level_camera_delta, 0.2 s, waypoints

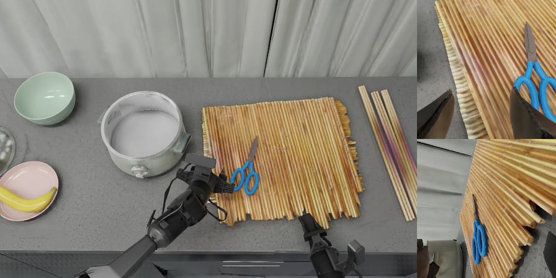R 239 914 250, -16 29 94, 29 93 -23, 94. L -12 891 401, 23 66 71, 95 1 -31, 50. Camera 1011, -2 87 49, 100 3 0

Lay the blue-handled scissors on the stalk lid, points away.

R500500500500500500501 L479469481505504498499
